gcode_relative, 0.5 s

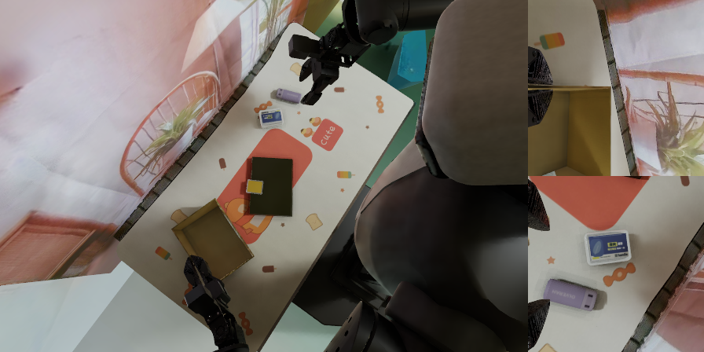R 368 -263 139, 28 20 -94, 59 -81 0, 69. L 343 329 112, 79 -27 -54, -33 -94 -2, 3. Camera 187 202 1031, 13 -19 -97, -82 -57 0

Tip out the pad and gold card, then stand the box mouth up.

T1 G91 G1 X0.0 Y0.0 Z0.0 A0.0 B0.0 C0.0 S70.1
T2 G91 G1 X0.8 Y1.4 Z-10.3 A-2.4 B1.0 C1.8 S0.0
